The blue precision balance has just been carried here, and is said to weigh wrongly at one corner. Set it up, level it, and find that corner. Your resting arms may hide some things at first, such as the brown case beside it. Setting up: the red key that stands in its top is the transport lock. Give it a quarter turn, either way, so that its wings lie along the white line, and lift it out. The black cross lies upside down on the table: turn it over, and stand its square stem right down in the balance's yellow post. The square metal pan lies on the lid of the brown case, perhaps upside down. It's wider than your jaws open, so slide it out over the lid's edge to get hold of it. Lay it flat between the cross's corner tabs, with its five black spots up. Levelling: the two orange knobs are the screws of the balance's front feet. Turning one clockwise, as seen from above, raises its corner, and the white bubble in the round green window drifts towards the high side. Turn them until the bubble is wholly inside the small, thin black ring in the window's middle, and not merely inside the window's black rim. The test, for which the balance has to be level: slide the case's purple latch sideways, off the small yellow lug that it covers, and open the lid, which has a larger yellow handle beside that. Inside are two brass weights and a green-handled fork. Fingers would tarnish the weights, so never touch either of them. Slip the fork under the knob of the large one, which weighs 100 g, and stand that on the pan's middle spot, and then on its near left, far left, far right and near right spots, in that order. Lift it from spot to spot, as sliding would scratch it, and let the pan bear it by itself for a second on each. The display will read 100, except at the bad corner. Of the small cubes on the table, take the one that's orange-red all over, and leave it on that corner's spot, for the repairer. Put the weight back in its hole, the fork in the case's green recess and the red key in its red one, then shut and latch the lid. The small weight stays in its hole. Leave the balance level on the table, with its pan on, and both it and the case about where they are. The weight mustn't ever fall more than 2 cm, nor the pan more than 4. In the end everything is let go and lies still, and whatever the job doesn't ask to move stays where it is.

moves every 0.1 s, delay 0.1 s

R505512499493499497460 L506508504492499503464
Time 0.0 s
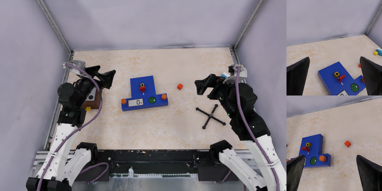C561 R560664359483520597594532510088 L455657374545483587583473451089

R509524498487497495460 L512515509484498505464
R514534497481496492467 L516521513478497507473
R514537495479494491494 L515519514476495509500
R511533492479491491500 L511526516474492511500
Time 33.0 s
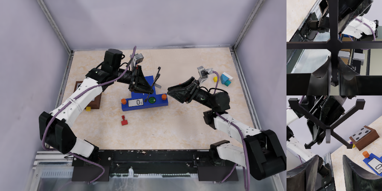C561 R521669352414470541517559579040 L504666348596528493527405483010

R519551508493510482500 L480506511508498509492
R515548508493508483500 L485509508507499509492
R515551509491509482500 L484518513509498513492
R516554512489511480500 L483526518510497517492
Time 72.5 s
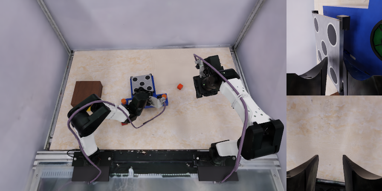C561 R565708365494591542598498520040 L491726388536539585511589455024

L500502493
L498500489
L496497484
L494493482
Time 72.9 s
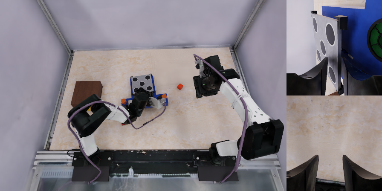C561 R565708365494591542598498520040 L491727386536539585510589455024

L494489485
L494488486
L494491488
L493495488
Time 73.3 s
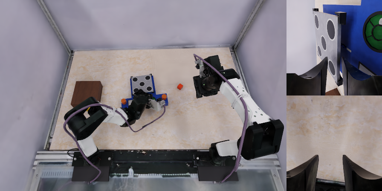C561 R565708365494591542598498520040 L490725383537537585512589456024

L493496487
L493495487
L492495487
L493495489
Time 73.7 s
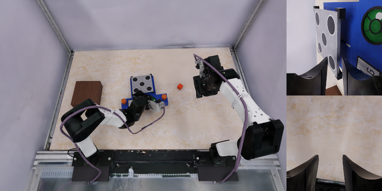C561 R565708365494591542598498520040 L490724380537537585512589456024

L494497492
L495500494498498502500
L495501495498498502500
L496501495498499502500
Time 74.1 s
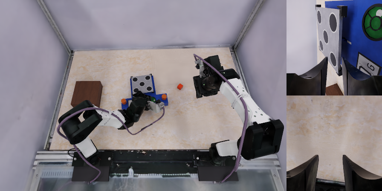C561 R565708365494591542598498520040 L489723379537537585512589456024

L496500496
L497499497
L498500499
hold
